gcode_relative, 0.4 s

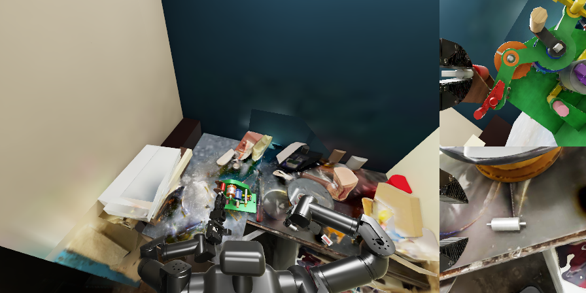R 362 -356 90, 27 -10 -96, -74 61 -27, 47. L 466 62 209, 98 -17 0, 14 81 -57, 13. Camera -75 76 1192, 70 -1 -71, -2 -100 0

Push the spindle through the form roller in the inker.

T1 G91 G1 X-25.4 Y-31.2 Z-11.0 A-3.8 B3.7 C1.1 S46.2
T2 G91 G1 X0.0 Y0.0 Z0.0 A0.0 B0.0 C0.0 S0.0
